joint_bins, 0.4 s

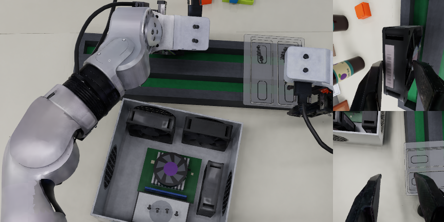R joints -95 -70 87 13 45 21 67, 327 -149 146, 4 46 -89, 100 -9 0, 38. L joints -94 29 -79 41 -14 29 -47, 453 57 121, 49 -21 -84, -86 3 -51, 33. Camera 89 35 721, 34 1 -94, 4 -100 0

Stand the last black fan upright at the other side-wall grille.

128 128 128 128 128 128 128 116 111 172 125 77 129 93 92 0
